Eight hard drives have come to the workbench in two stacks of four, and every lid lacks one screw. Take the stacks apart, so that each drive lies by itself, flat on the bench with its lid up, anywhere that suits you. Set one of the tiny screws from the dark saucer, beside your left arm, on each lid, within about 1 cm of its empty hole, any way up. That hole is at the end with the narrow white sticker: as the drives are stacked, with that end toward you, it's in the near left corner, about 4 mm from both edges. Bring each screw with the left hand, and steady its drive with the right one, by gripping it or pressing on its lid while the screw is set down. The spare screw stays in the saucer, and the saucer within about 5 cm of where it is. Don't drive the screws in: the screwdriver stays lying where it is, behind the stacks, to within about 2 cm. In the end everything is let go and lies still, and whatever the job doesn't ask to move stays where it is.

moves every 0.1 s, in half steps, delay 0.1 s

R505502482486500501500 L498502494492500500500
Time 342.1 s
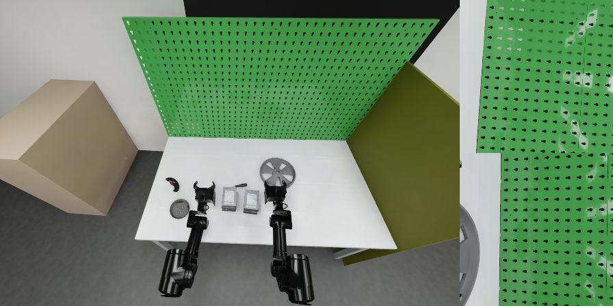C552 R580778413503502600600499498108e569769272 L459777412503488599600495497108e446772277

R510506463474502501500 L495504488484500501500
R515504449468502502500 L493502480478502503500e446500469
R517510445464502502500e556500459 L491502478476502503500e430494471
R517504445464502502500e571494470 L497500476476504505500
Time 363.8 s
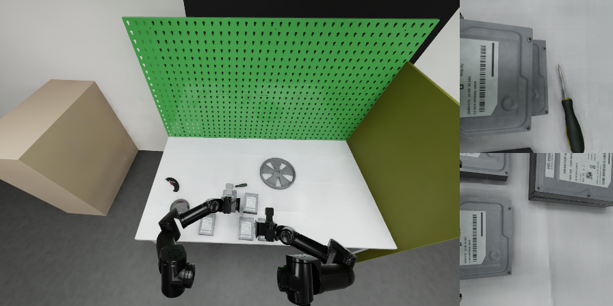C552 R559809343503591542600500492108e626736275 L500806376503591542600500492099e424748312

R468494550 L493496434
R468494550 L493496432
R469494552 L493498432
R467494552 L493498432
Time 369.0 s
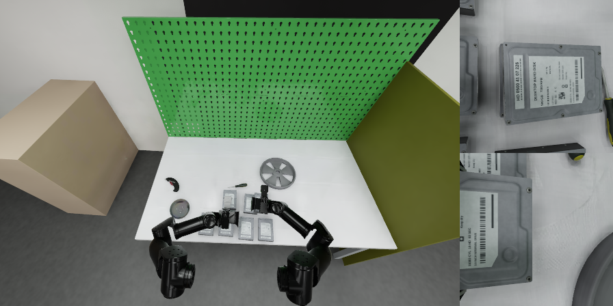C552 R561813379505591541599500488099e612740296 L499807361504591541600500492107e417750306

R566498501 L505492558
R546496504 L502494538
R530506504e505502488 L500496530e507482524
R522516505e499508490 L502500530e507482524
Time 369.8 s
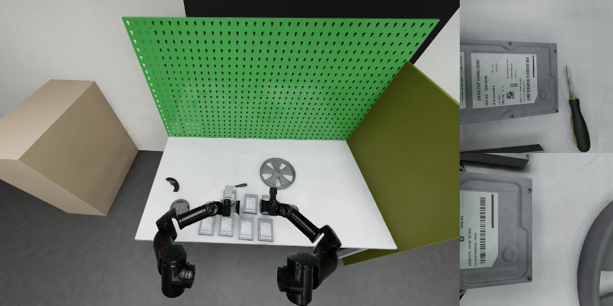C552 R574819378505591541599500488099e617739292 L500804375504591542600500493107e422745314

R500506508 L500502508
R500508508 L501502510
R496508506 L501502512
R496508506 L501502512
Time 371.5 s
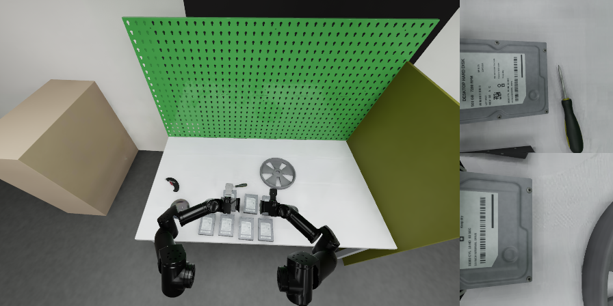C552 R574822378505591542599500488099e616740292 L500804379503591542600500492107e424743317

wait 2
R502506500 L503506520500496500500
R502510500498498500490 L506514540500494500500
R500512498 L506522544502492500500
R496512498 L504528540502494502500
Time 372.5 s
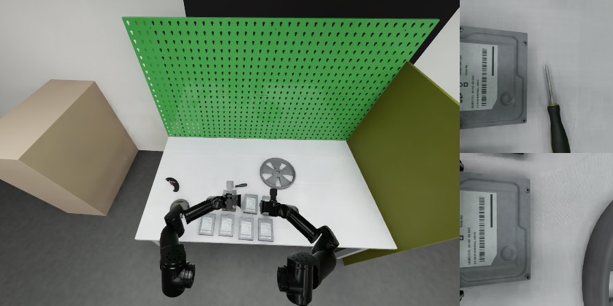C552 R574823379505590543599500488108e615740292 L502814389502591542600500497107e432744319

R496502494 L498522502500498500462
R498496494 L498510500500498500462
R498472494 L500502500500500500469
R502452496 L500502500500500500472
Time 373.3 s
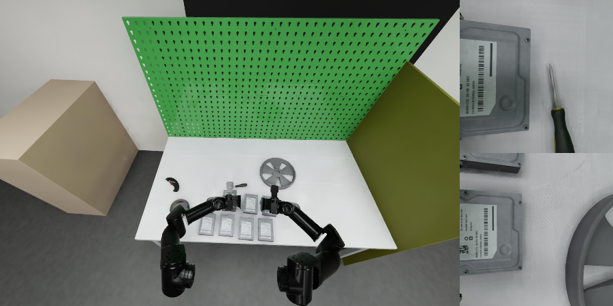C552 R572808379501590544600502492108e620735291 L502817388501591541600500497099e432745319

R521470489510470501500 L472466507
R525486489510468501500 L457474512
R527498483510468501500 L444486511
R523500481510468501500 L446490509
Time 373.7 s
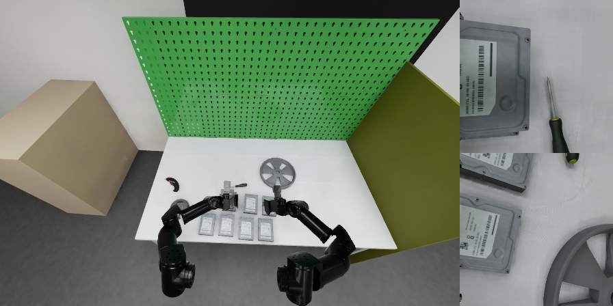C552 R575803377486586550598506517108e627728286 L494813388501591542600500497099e426743318

R523502481510468501500 L446492509500502500490
R523502481510466501500 L446494507
R523502481510468501460 L444492511e465494484
R523504481510468501460 L446490511e465494482
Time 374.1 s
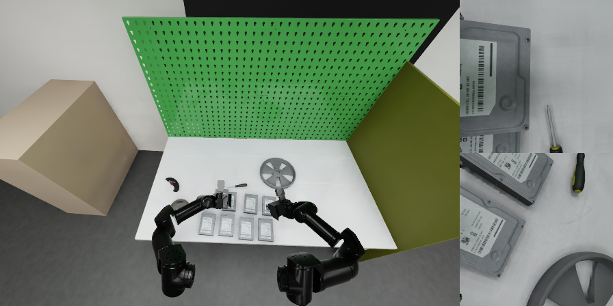C552 R577801375471580552591506541100e632723281 L484813389501591541600501495099e419741316

R521506479508466504460 L448494507
R523506479508468504460 L446496507
R525506481510470501460 L448504507
R521508481510470501460 L452508508
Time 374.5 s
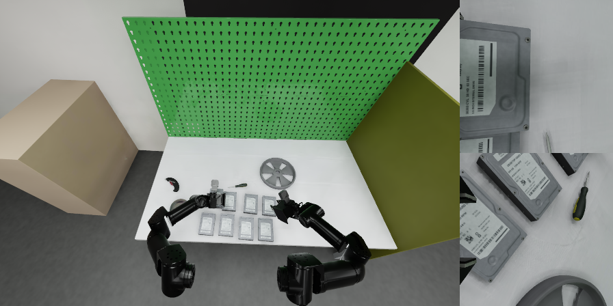C552 R579800372455574550577505563040e634719277 L474813390502591541600500496099e413739313

R515510485504482500461 L470506506
R515508487502486500474 L480512505
R509504488504482502491 L488518505
R513508489504486502500 L488520503502500500490
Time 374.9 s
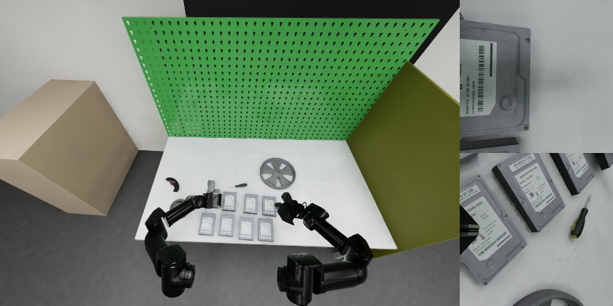C552 R581800371447571546567502574000e635718276 L469817390502591541600500496099e411739312

R509510490502488502500 L492514502
R507510490500492500500 L494508502
R505508490500492500500 L496508504
R503506490502490502500 L498508506
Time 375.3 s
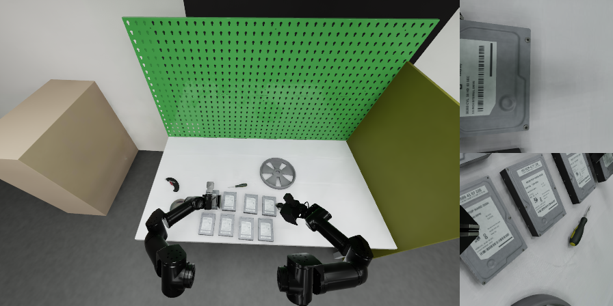C552 R582800370442569543561501579000e635718275 L468820390502591542600500495099e412740311

R507508490502490500500 L500510504
R505510490502490500500 L500510504
R504508492500494500500e498512494 L500504504
R502510494
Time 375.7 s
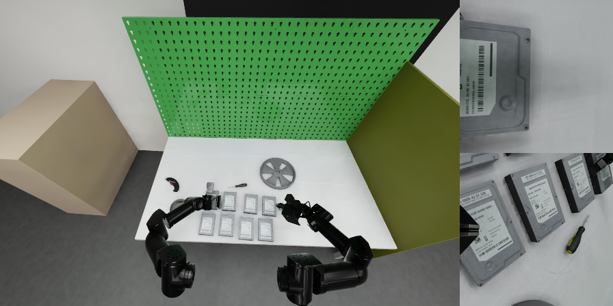C552 R583799370439568541556499583000e635719275 L468822390502591541600500495099e412740311

R497512490 L502496504
R497512490 L502496504
R500506494 L502496504
L500496502
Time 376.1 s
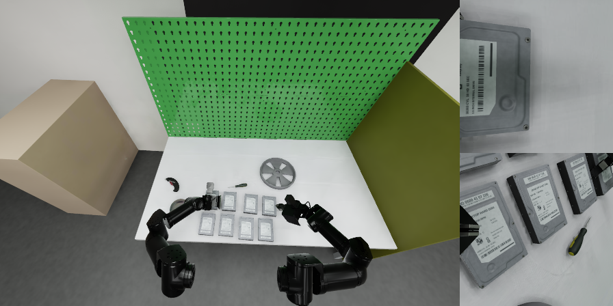C552 R583800369439568541556500583000e635720275 L468822390502591542600500496099e412741311

hold
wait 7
L500504500
L500508500
L502510500
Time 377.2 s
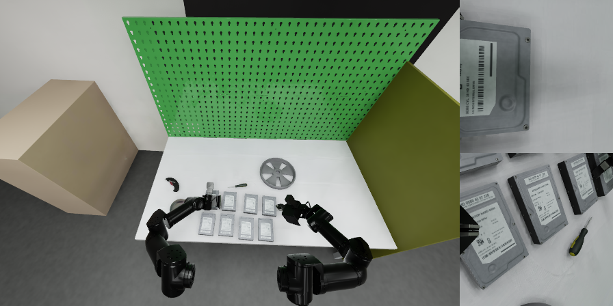C552 R583801368439568541556500583000e635720275 L467822391502591542600500496099e412741311

L504512496
L504510496498502500514
L504508496498502500509
L504506496500502500508
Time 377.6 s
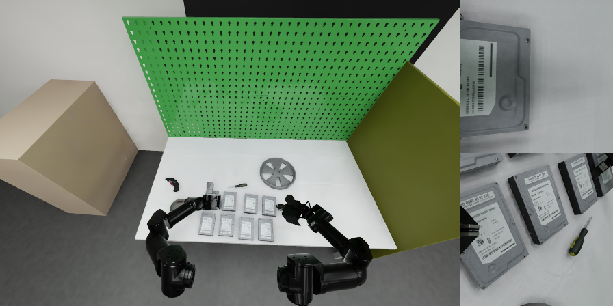C552 R583801368439568541556500583000e635720275 L468823391502590543600500496104e413741311

L504508494
L504502492
L502498492
L500474494
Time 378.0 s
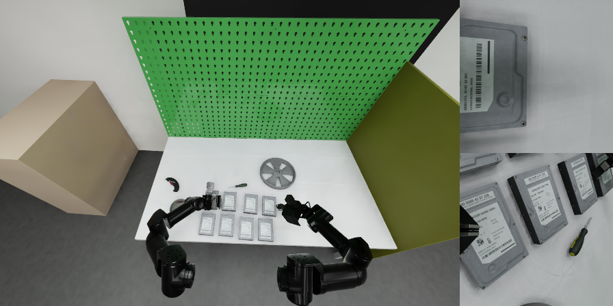C552 R583801368439568541556500583000e635720275 L469822391502590543600500495107e412740311

L498452496
L494436498
L488432497500504500500
L463450490498512500500
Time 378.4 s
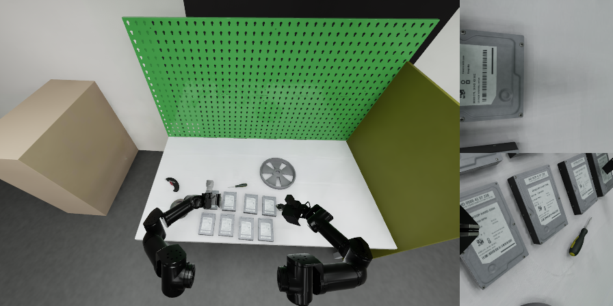C552 R583801368439568541556500583000e635720275 L467811390503591542600500494107e407736310

L447466483498518502500
L431484475498520504500
L433492473498522502500
L428498472496522502500
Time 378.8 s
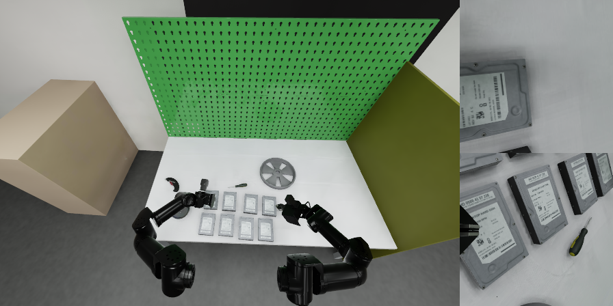C552 R583801368439568541556500583000e635720275 L456806386509591540598500479107e399729306

L428498472496522504500
L428500472496520504500
L430502469496520502500
L428504468496522502460
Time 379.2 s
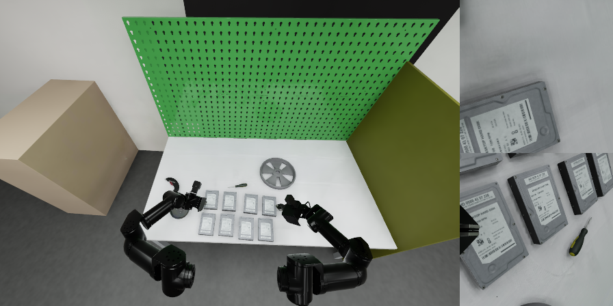C552 R583801368439568541556500583000e635720275 L443805381514592537593500463107e391722300

L428506468494522504460
L428508468494520504460
L432508469496520502460
L430512469496520502460
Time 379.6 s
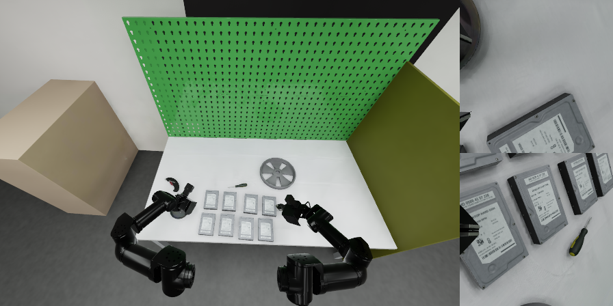C552 R583801368439568541556500583000e635720275 L429805376519593532586501448055e386716294

L430514467496520502460
L430516467496520504472
L432516467494518504485
L457514476494512502494
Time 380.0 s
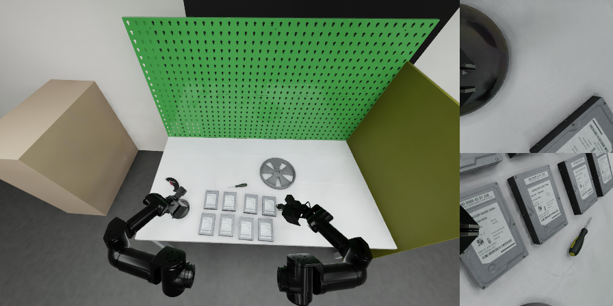C552 R583801368439568541556500583000e635720275 L417807370522594527576501435013e382712289

L463512482496508502500
L465512482498510500500
L459514478498510502500
L467512480496508502500
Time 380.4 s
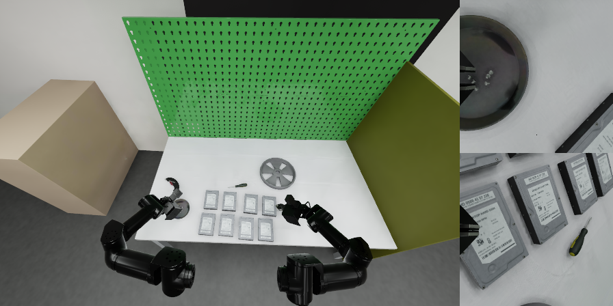C552 R583801368439568541556500583000e635720275 L410808368523594525571501430011e381711287

L481510485
L483508489498502500500
L483508489498504500500
L479508487496504502500
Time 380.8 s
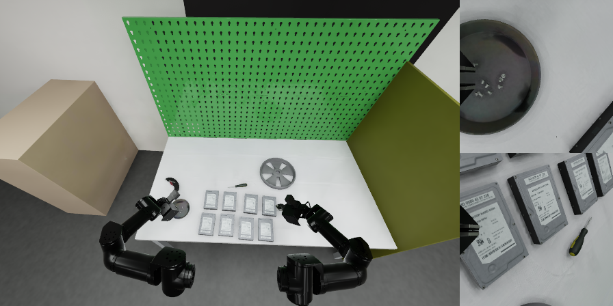C552 R583801368439568541556500583000e635720275 L407809367524594524569500427011e381710286

L481508487496504500500
L483508489498504500500
L481508489498504502500
L487508489
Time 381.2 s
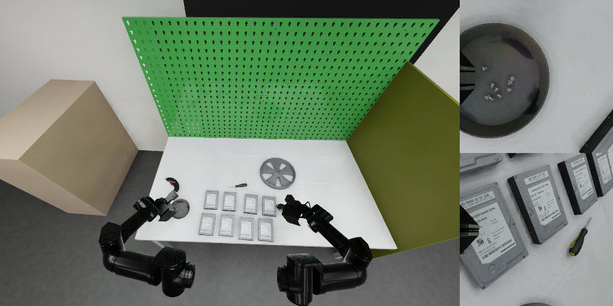C552 R583801368439568541556500583000e635720275 L404809366525594522566500425011e381710285

L494506492
L496506492
L496506494
L496506494
L498506494
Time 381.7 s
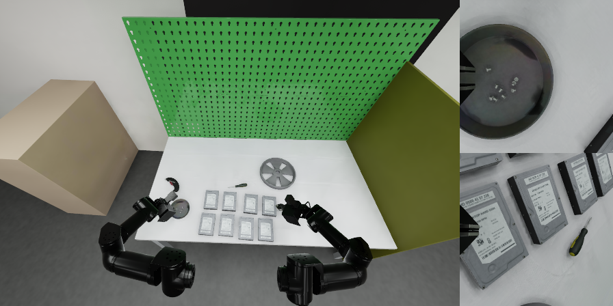C552 R583801368439568541556500583000e635720275 L403810365524595522566500425011e380710285

L500504494
hold
hold
hold
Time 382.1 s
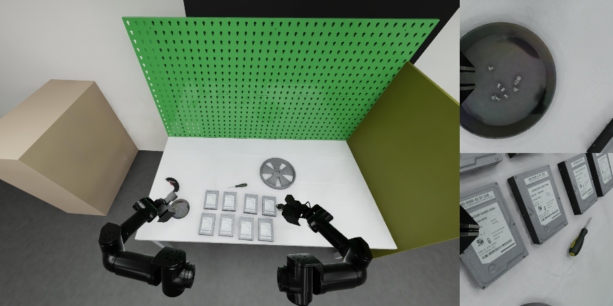C552 R583801368439568541556500583000e635720275 L403810365524595521566500425011e381711286

hold
L507512518
L514522531
L517518529
L513516523
L509516522
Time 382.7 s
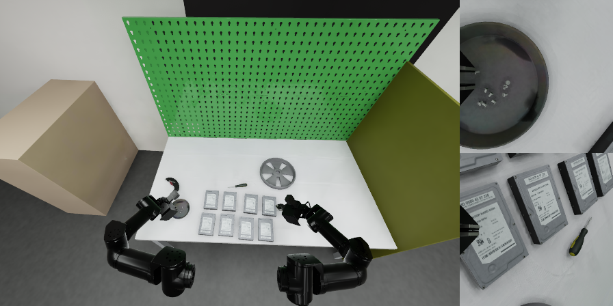C552 R583801368439568541556500583000e635720275 L405814369524595521566500425011e383714289

L511514519
L509508512
L504508508
L502512506
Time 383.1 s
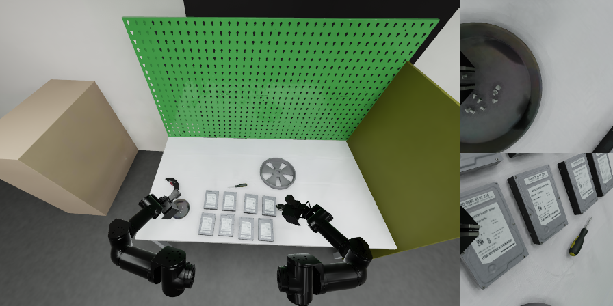C552 R583801368439568541556500583000e635720275 L406816372524595521566500425011e384716292

L504516504
L504514502
L502510502
L500506502
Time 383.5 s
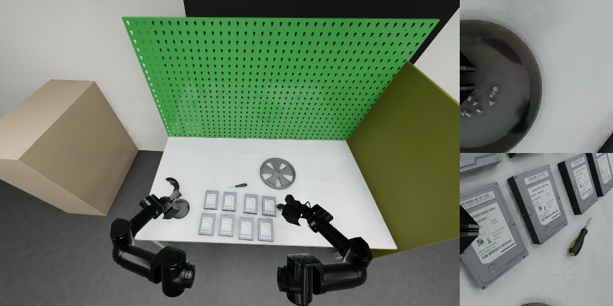C552 R583801368439568541556500583000e635720275 L407819372524595521566499425011e385717292

L500506500
L502506500
L502506500
L502508500
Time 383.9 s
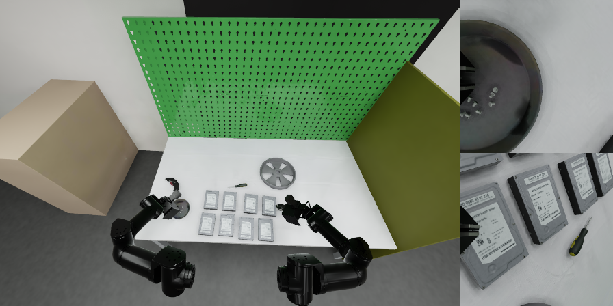C552 R583801368439568541556500583000e635720275 L407819372525595521566500425011e385718293

L502506500
L502506498
L502506498
L502506498
L502506498
L502506498
L502506498
L502506498
L502506498
L502506498
L502506498
L502506498
L502506498
L502502498
L502498498
L502500498500500500488
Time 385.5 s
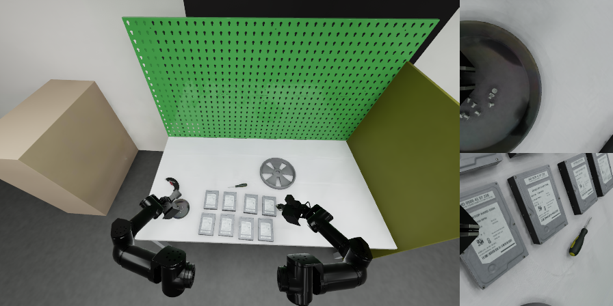C552 R583801368439568541556500583000e635720275 L407819372524595521566500425011e385718293

L500500500500500500488
L498500500500500500495
hold
L498496500
L498492500
L498482500
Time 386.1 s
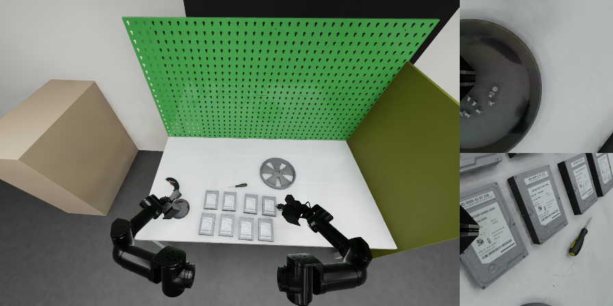C552 R583801368439568541556500583000e635720275 L407818372524595521566500425004e385717292

L498472500
L494468498
L492466496
L496478498
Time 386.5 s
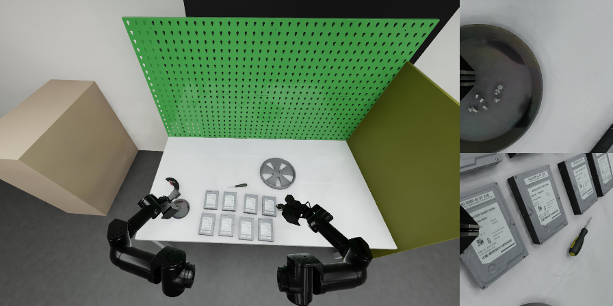C552 R583801368439568541556500583000e635720275 L406813370524595521566499425004e383715290

L500490502
L502496504
L500498504
L502498504
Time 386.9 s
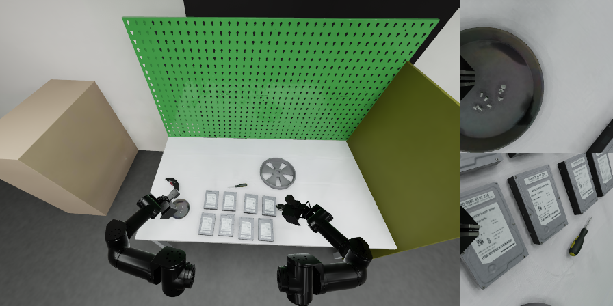C552 R583801368439568541556500583000e635720275 L405812370524595521566500425004e383714289

L502498504
L502498504
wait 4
R498504502 L522486499502500498497
R498506502 L544472498502502496497
R496508502 L560472501504506496497
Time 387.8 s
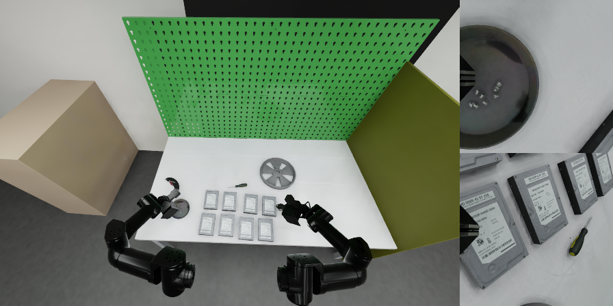C552 R583801369439568541556500583000e634720275 L410810370526594521566499424004e383713290

R496508502 L564480507504506496497
R494510504 L570490506504504496497
R494512504 L577496508504504494497
R492514504 L578498506502506494497
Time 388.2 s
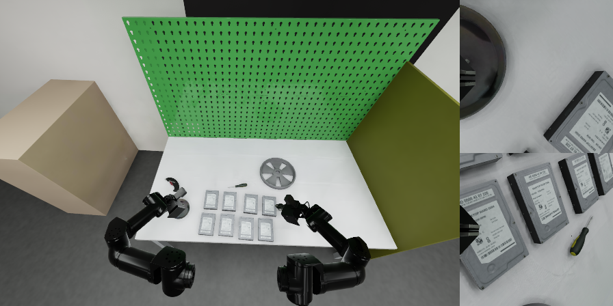C552 R582803369439568541556500583000e634722276 L424807372530593523563499423004e384714291

R494512504 L575500508504506496497
R494512504 L575498508504506494497
R494512504 L574500506504506494497
R492514504 L574500506504506496497
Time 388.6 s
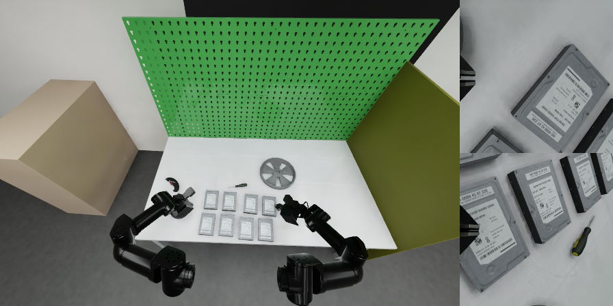C552 R582805370439568541556500583000e633723277 L438807374534591524561499420004e386717296

R492514504 L576500504502506494497
R494514502 L576498504504506494497
R494512502 L574498504504504494497
R496514502 L574500500504504494497e521532515
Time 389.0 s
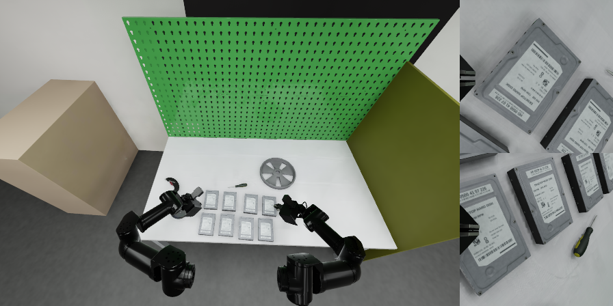C552 R581807371439568541556500583000e632725278 L453807375539589525558498419004e390721300

R494514502 L574502498504506496497e523534515
R496516502 L576502494502506494497
R496514500 L576502492502506494497
R496514500 L574500492504504494497
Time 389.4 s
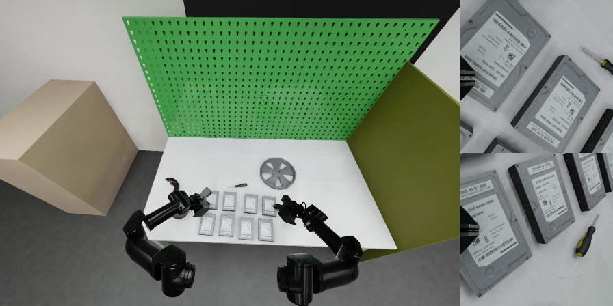C552 R580810372439568541556500583000e630727279 L468807375543586526555498416004e395726303

R496512500 L576502490504504494497
R496510500 L576502490502506494497
R496510500 L576502490502506494497
R496510498 L574502490504506496497
